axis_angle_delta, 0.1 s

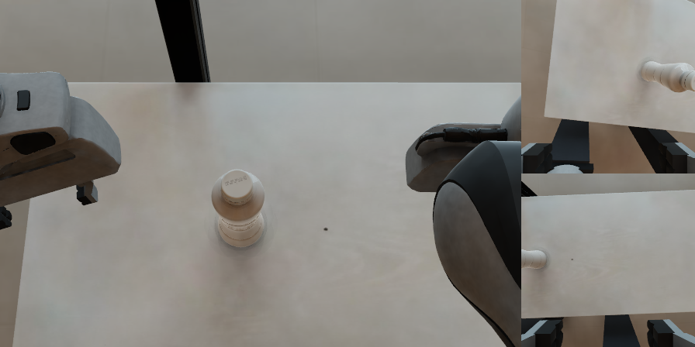R 342 -209 346, 1 1 -100, -3 -100 -1, 60. L 341 230 300, -20 -22 -95, 23 -96 17, 78. Camera 143 14 915, 35 0 -94, 0 -100 0

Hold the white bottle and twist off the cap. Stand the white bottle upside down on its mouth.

right position: 0.9 2.8 -1.0; rotation: 0.00 0.03 1.00 0.4; gripper: 6.2
left position: 0.9 -1.2 -2.2; rotation: -0.58 0.58 0.58 9.5
